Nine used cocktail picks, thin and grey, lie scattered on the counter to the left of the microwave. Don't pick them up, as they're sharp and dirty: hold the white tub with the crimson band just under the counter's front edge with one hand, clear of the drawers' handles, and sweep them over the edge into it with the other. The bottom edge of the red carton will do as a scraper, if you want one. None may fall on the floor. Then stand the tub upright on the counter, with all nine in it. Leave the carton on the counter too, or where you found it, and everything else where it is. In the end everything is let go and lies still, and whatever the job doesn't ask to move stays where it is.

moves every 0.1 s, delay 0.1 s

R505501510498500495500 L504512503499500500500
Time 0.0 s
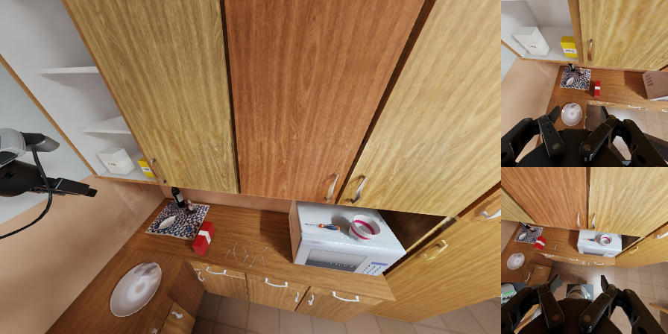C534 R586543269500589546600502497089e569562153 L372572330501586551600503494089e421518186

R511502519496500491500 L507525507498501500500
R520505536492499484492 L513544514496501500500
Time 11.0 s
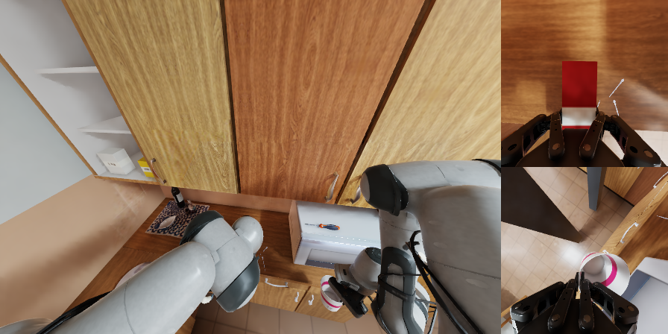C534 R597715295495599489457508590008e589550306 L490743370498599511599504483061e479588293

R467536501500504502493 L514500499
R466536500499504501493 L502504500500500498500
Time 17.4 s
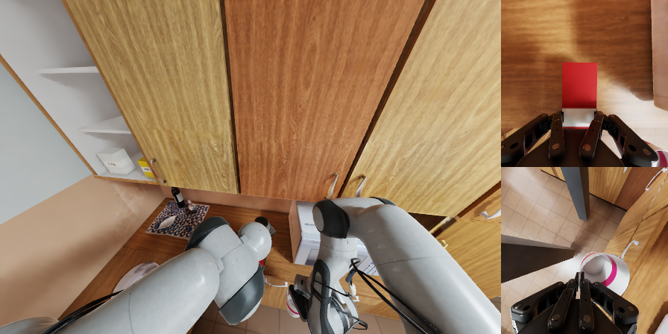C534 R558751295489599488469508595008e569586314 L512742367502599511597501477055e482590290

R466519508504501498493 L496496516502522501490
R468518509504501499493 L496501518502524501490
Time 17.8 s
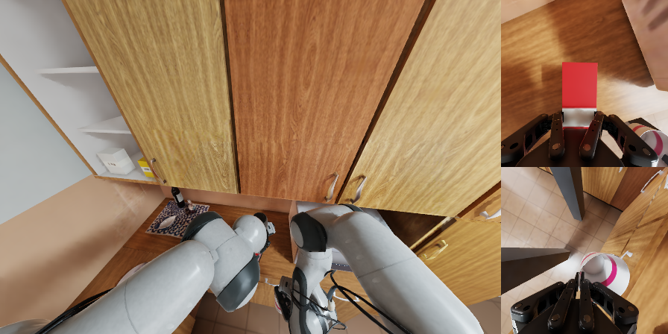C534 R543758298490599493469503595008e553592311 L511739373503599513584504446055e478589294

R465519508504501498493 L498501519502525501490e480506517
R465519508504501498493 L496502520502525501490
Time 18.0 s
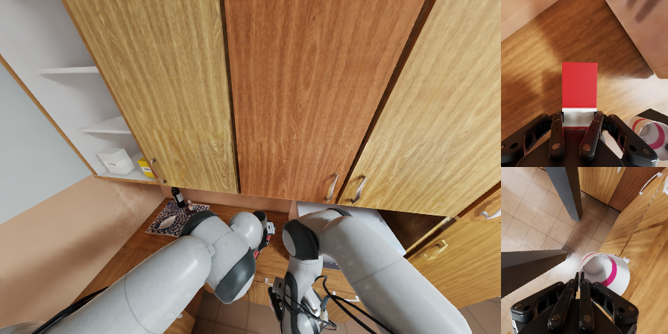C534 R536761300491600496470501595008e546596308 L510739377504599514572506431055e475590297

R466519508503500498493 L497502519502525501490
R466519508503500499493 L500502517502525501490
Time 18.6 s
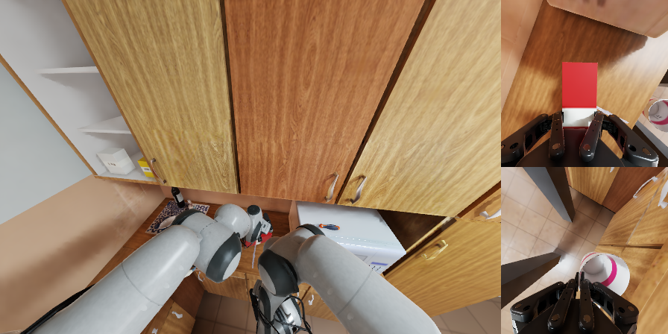C534 R514772304494600503470495595008e527604296 L508739388509598515522513403055e465594304

R468517512505501498493 L499502518501524501490
R474513512505501498493 L498505515501519500490
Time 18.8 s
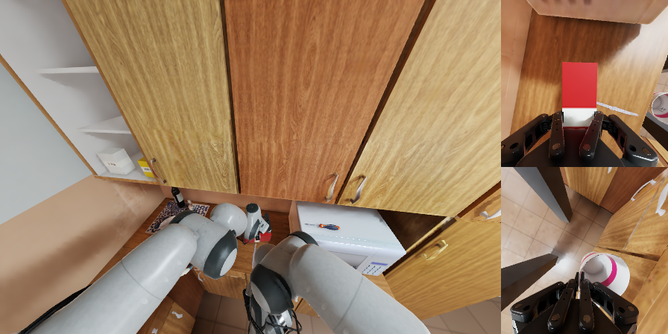C534 R506775306495600506471493595008e521607291 L508739392510598515503514401055e461597306

R477508511505500498493 L498507513501515500490
R486505509504500498493 L500509507501509500490
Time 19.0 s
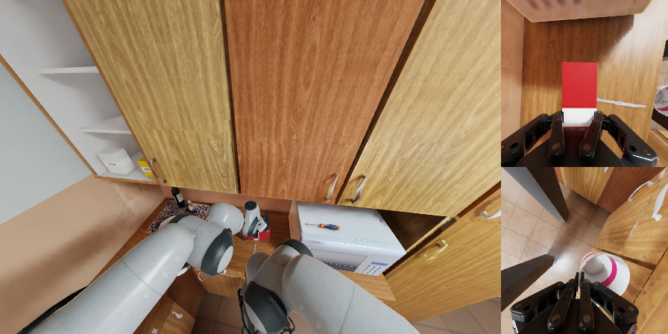C534 R501777308497600509471490595008e517609285 L507740395512598514490515402055e458600307

R490504508 L502508504500504500490
R495504504 L501504502
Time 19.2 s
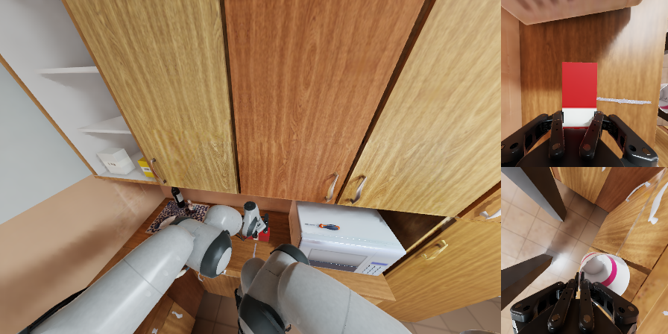C534 R498777309498599511471489595008e514610282 L507742396512598514484516402055e457603307

R499502503
R501501502
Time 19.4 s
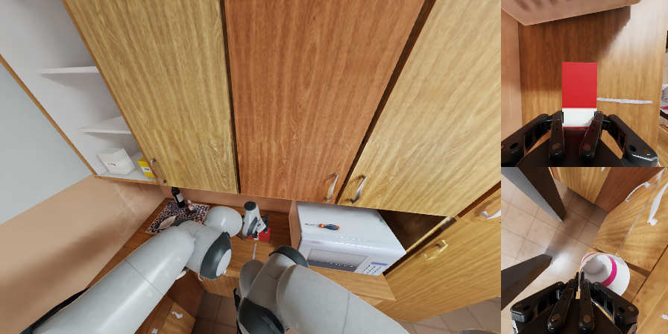C534 R497778310498599511471489595008e514611281 L507742396512598514484516403055e457604306

hold
hold
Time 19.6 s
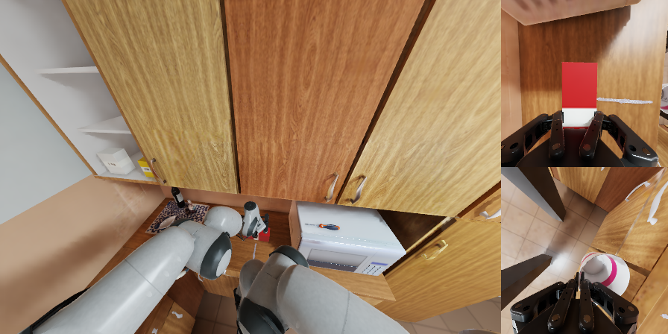C534 R497778310498599511471489595008e514611281 L507743396512598514484516403055e457604306

hold
hold
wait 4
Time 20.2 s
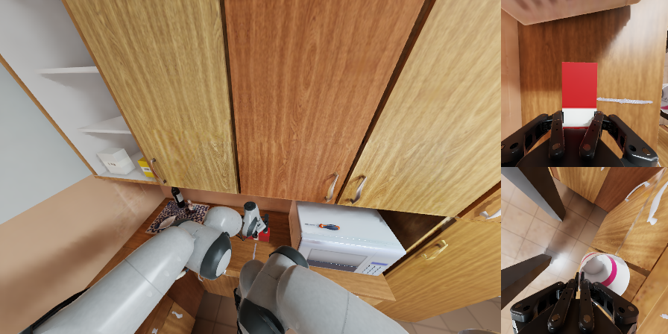C534 R497778310498599512471488595008e514611281 L507743396512598514484516403055e457605306

R500500503
R501500505501500499493
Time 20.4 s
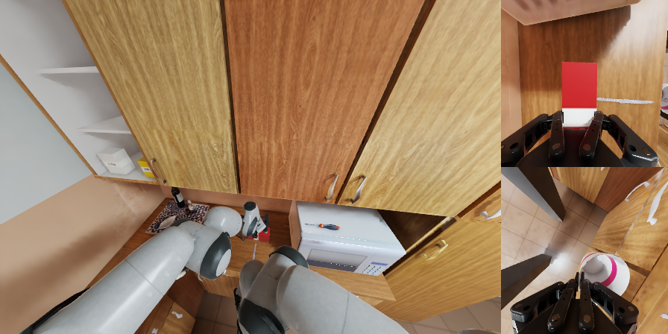C534 R497778311498599512471488595008e514611281 L507743396512598514484516403055e457605306

R502500510
R503501511500500497493
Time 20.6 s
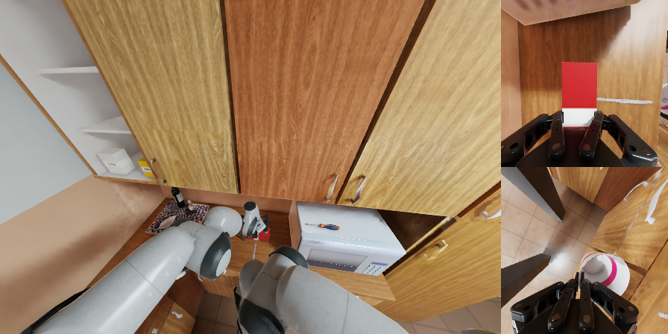C534 R497778312498599513471488595008e514611281 L507743396512598514484516403055e457605306

R503501513 L500500499500500500514
R502500513501500497493 L500500498500500500506
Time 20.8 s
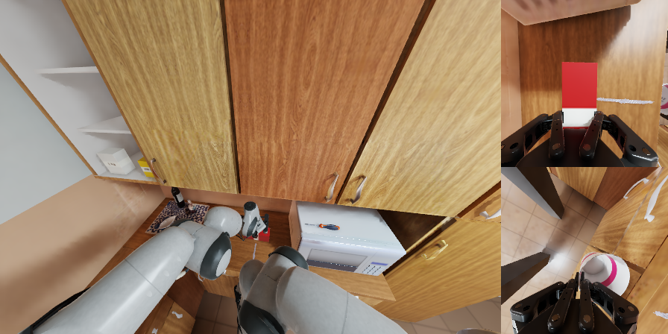C534 R498778315500599513470488595008e514611281 L507743396512598514484516403055e457605306

R502500510 L498500493500500500506
R502501506 L495500487
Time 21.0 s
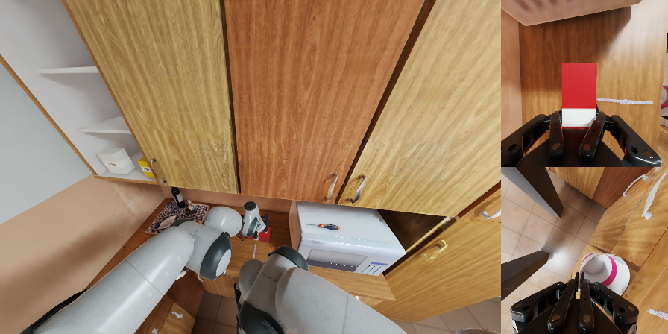C534 R498778317502599513470488595008e513611280 L507742396513598514484516403061e457604307

R501500503 L492501479498500500500
R501500502 L490501475497500501500
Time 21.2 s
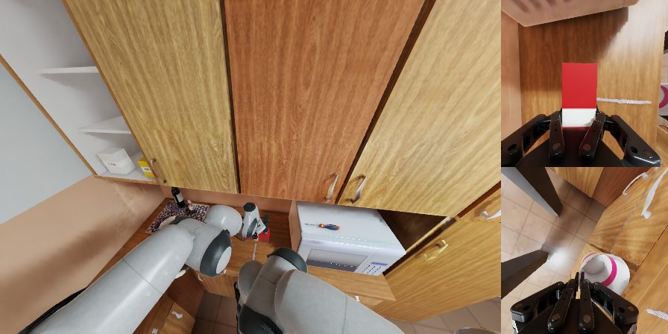C534 R498778318502599514470487595008e513612280 L507742394513598514484516403061e457601307

L489502473497500501500
L490501473497500501500
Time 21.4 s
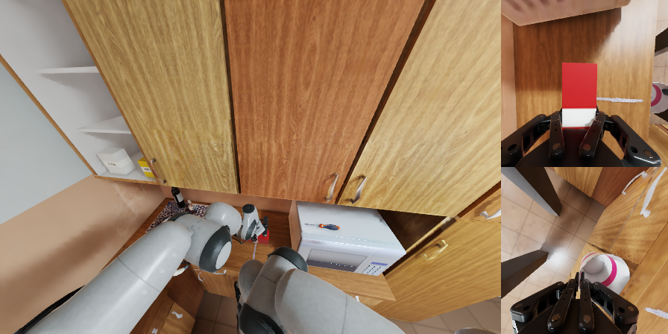C534 R499778319502599514470487595008e513612280 L505742389513598512483514402061e457597308

L490501473
L489501473497500500500
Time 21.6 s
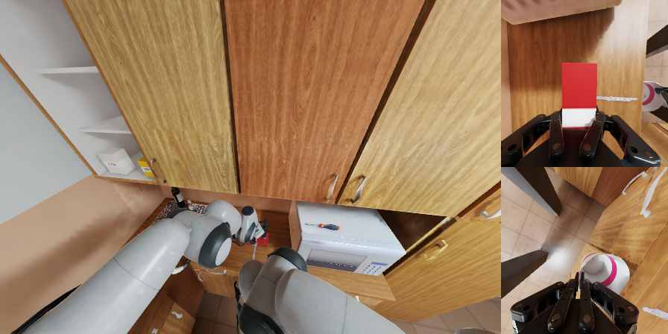C534 R499778319502599514470487595008e513612280 L504742384512599511483513402061e458593309

L489501473497500500500
L489501473497500501500
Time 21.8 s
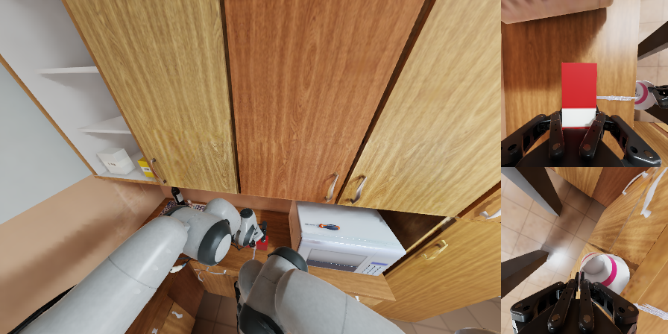C534 R499778319502599514470488595008e513612280 L502743379512599509483511402061e458590309

L490500474497500501500
L490500473
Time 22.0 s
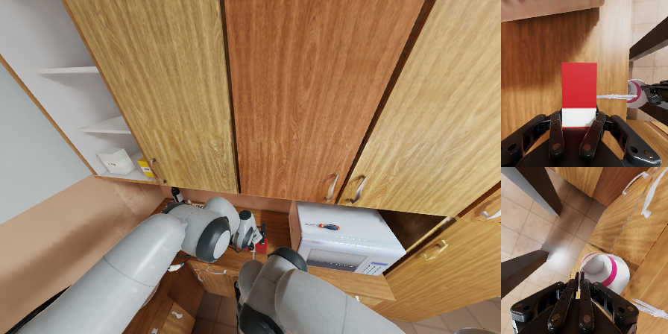C534 R499778319502599514470488595008e513612280 L500743375512599508483510402061e457587310

L489500474497500501500
L489500474
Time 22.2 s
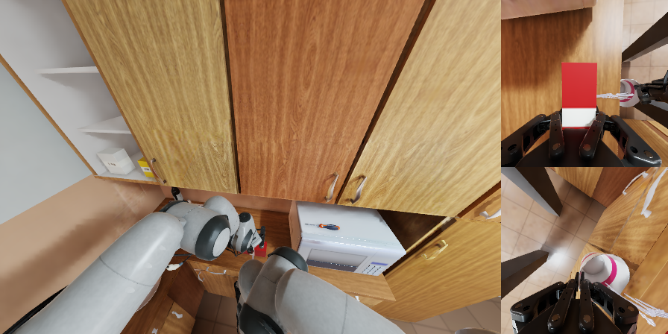C534 R499778319502599514470488595008e513612280 L499743370512599506483508402061e457585310

L489500474497499501500
L489500474
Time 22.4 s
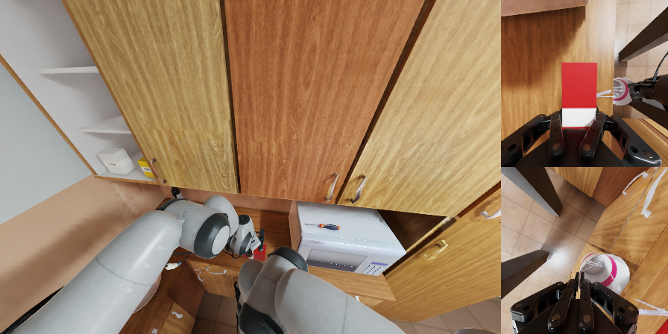C534 R499778319502599514470488595008e513612280 L497743365511599505483506402061e457583310

L489500474497500501500
L489499474
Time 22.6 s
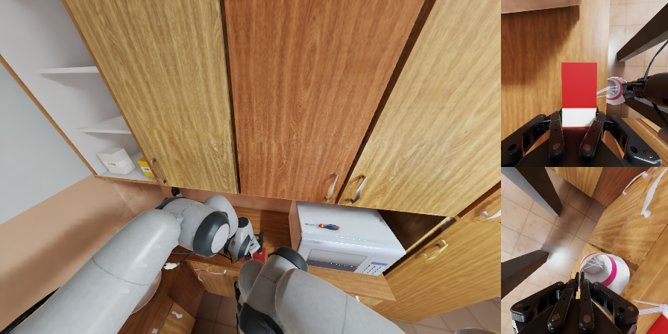C534 R499778319502599514470488595008e513612280 L495743360511599503483505402061e457581310

L489499474497500501500
L489499475
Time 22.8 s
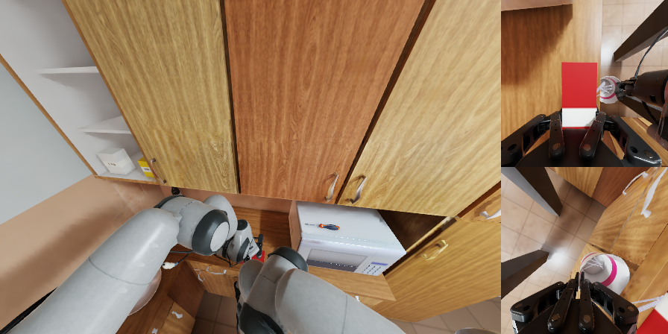C534 R499778319502599514470488595008e513612280 L494743355511599502483503402061e457579310

L490499479498499500500
L491499482498499500500
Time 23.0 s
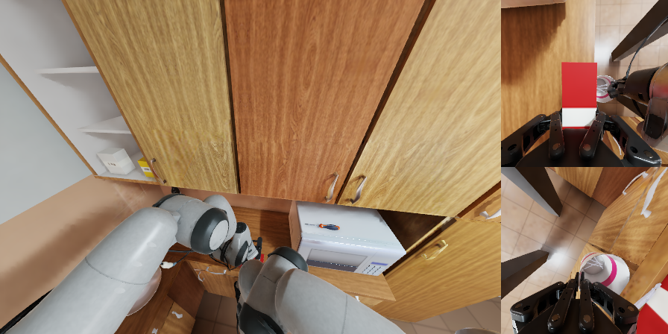C534 R499778319502599513470488595008e513612280 L492743350511599501483502402061e457578310

L492499486498500501469
L494499489498500501469
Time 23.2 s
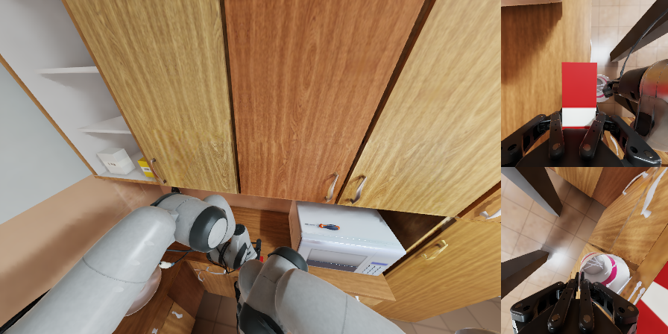C534 R499778319502599513470488595008e513612280 L491743347511599499483501401061e456577310

L496499493499500501471
L496500496500500500473
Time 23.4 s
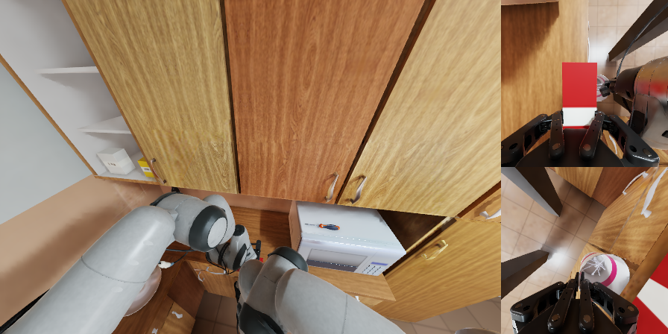C534 R499778319502599513470488595008e513612280 L491743346510599498483500401057e456576310

L497499498500500500473
L497499498500500500473
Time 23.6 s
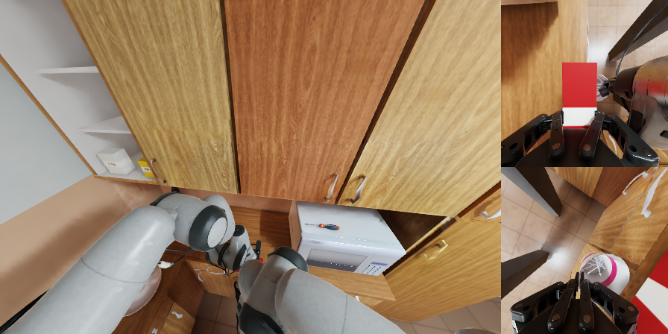C534 R499778319502599513470488595008e513612280 L491743346511599499483500401057e456576310

L497499499
L497499499
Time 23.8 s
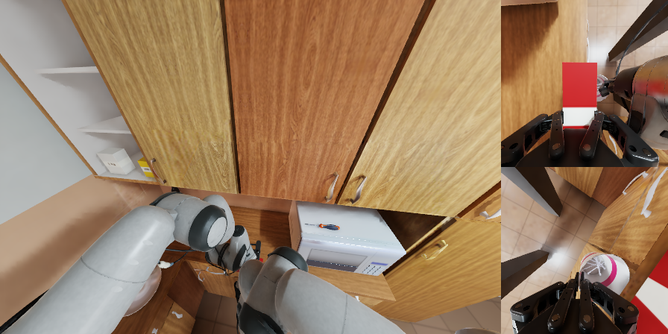C534 R499778319502599513470488595008e513612280 L491743345511599499483501402057e456576310

L497499499
hold
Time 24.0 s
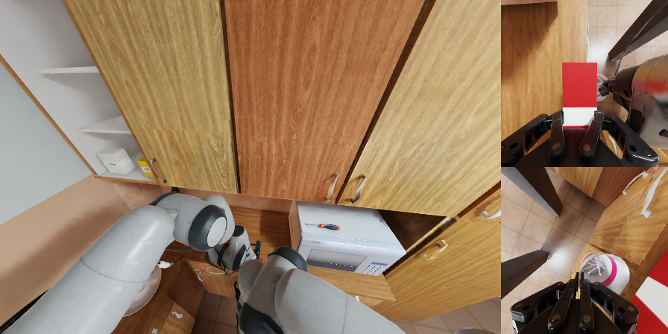C534 R499778319502599513470488595008e513612280 L490743345511599498483500401056e456576310

hold
hold
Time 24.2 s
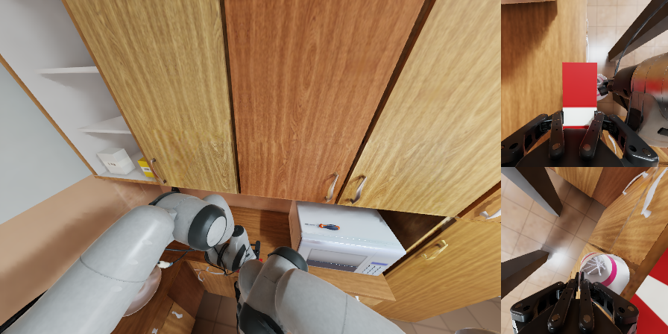C534 R499778319502599513470488595008e513612280 L490743345511599498483500401056e456576310

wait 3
R500500496 L498498504
R499500492 L496496508
R497499486499500502493 L490494515500499500490
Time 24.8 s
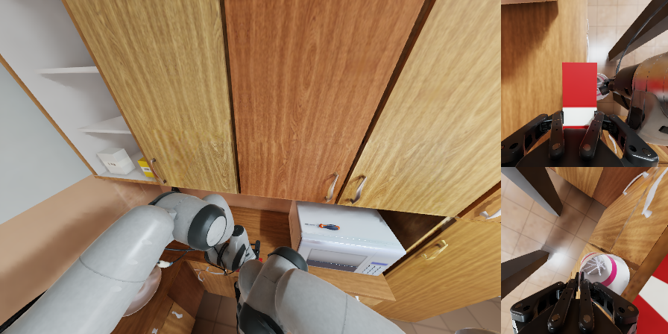C534 R499778318502599513470488595008e513612280 L489742346510599499483500401056e455576311

R496499483499501503493 L487493518
R498491485499501503493 L482495519499498500490
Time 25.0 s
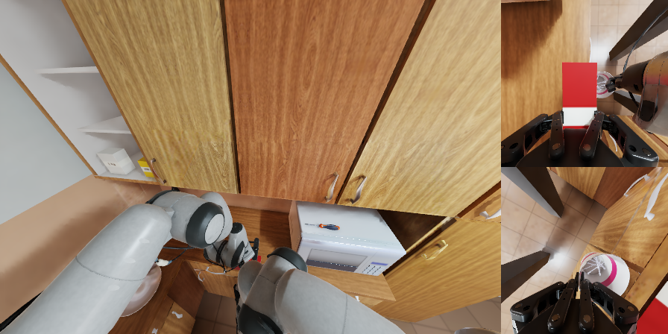C534 R498778314501599512471488595008e513611280 L487741349510599499484501401056e454575311

R501485489500501502493 L480496517499497500490
R503471493500502501493 L476499517500496500490
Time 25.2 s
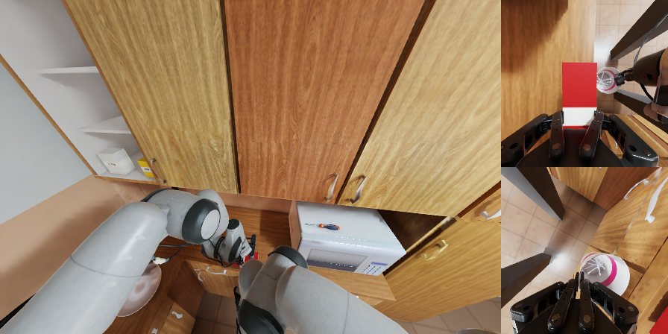C534 R497776312499599512472488595008e513609281 L483740353510599498486500401056e450574313

R505462495500503501493 L473501517500496500490
R507457497500504500493 L471502517500496500490
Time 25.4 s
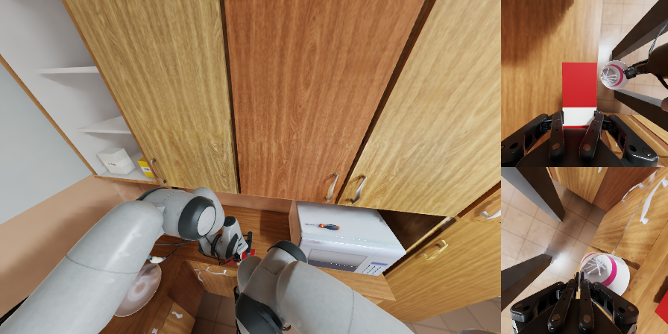C534 R498770310498599512473488596008e512603283 L477739357510600499489500401056e447574314

R507457497499505500493 L472502518500495499490
R506459497500504500493 L473502517500495499490
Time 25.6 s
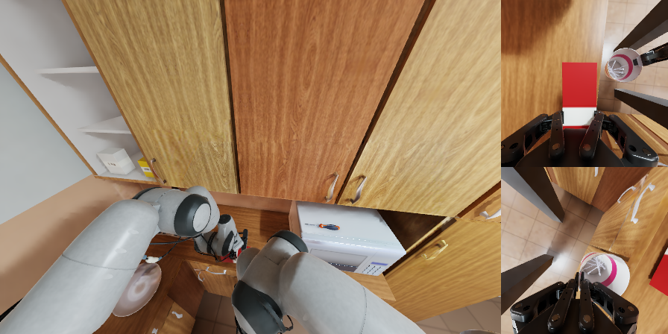C534 R499761310499599512476488596008e511594285 L471739361510600499492500400056e443574315

R506458498500504500493 L473502516500495499490
R508461499500504500493 L474502517500495500490
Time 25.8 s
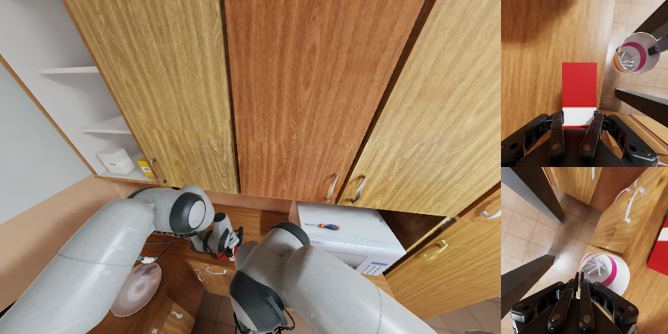C534 R500752310499599512479488597008e511585286 L464740364510599500496500400056e438574316

R507463501500504500493 L474502517500495500490
R509472510500504500493 L477504515499496500490
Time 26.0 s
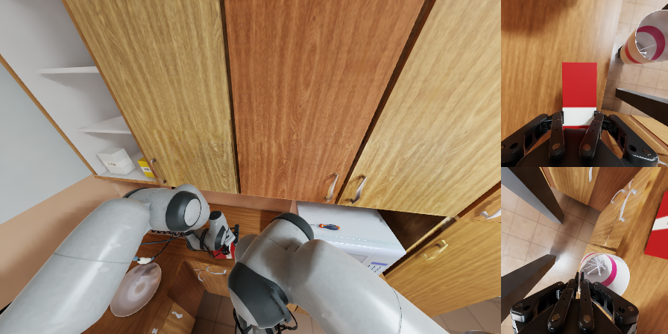C534 R502744310499599512482488598008e511577286 L458740368510600500500500400056e435575317

R511479517500504500493 L480505513500497499490
R515492529500504500493 L489508507
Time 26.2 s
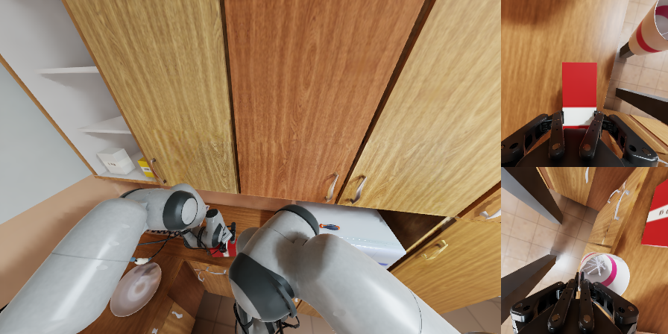C534 R503738312500599513485488598008e513571288 L453740371510600500503500400056e432576318

R516499536500504500493 L497509502
R516504539499504500493 L503508500
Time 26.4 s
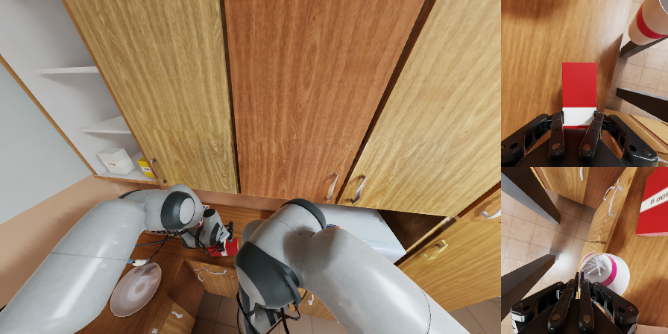C534 R507736319500599513488487598008e517569291 L451741372510599500504500400056e430577318

R514504539499503500493 L502505502
R514504538500503500493 L500503503
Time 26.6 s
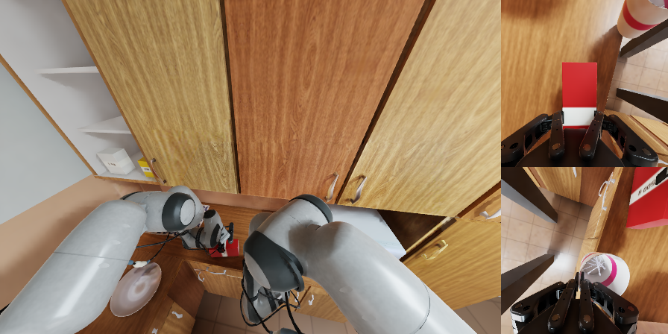C534 R510736327500599512491488599008e521570294 L451743371510599500504500400056e430579318

R515505538500503500493 L500502502
R512507531500503500493 L500502501
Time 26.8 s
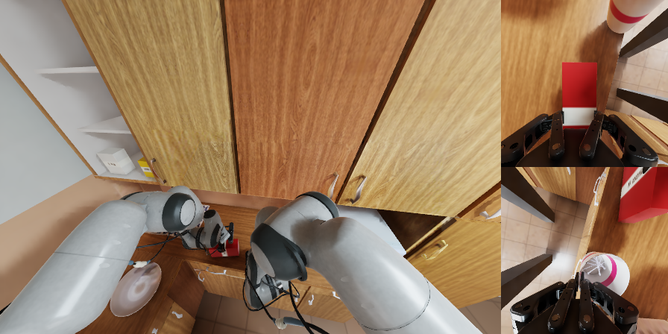C534 R514737335501599512493488599008e525570298 L451743372510599500504500400055e430579318

R509508527 L500502501
R504510514 L500502501
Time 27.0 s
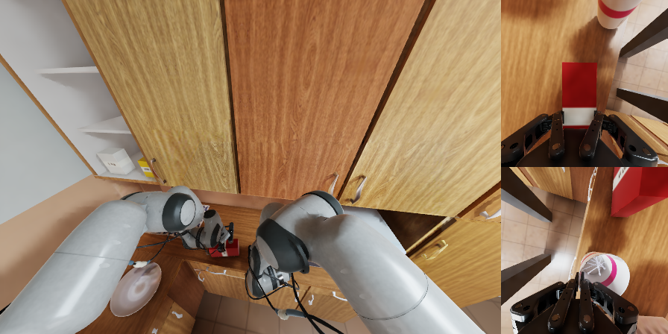C534 R517738341501599512496488599008e528572300 L451743372510599500504500400055e430579318

R500512505 L500502501
R499510500
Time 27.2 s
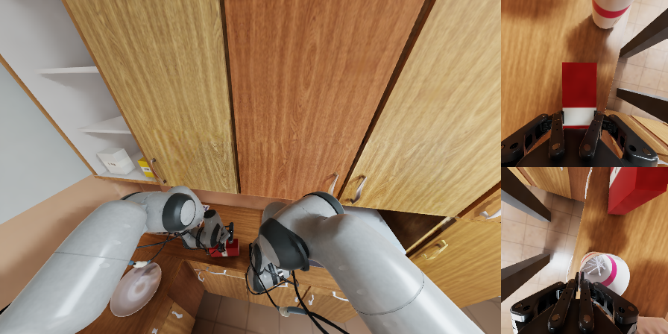C534 R517740343501599512496488599008e529573301 L451743372510599500504500400055e430579318

R499507501
R500504502
